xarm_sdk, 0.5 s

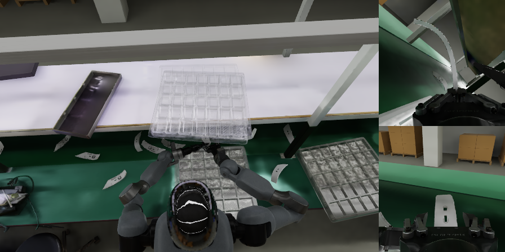R 586 -132 211, 89 27 -37, 30 -95 1, 65. L 586 -137 150, 30 -95 1, -59 -18 79, 4. Camera -137 3 1429, 56 -2 -83, -6 -100 -2
right.set_servo_cartesian([585.6, -131.6, 211.3, 178.2, -68.4, 19.2])
right.set_gripper_position(546)
left.set_servo_cartesian([585.6, -136.8, 150.3, 89.2, -37.7, 18.0])
left.set_gripper_position(31)

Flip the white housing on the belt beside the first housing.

right.set_servo_cartesian([615.6, -125.3, 194.3, 183.0, -67.5, 15.3])
right.set_gripper_position(547)
left.set_servo_cartesian([585.0, -136.7, 150.7, 89.0, -37.8, 17.8])
left.set_gripper_position(0)
